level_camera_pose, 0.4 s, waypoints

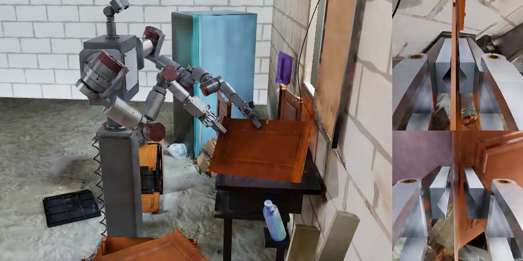R 114 615 1681, 73 69 -2, 45 -50 -74, 13. L 274 576 1633, 45 37 -81, -45 -69 -56, 5. Camera 851, 0 34 94, 100 0 0
R528654670573569498545450426013 L569644658545537419455431444005

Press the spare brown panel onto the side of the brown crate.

R528654670573569498545450426034 L568644658545537419455430444000
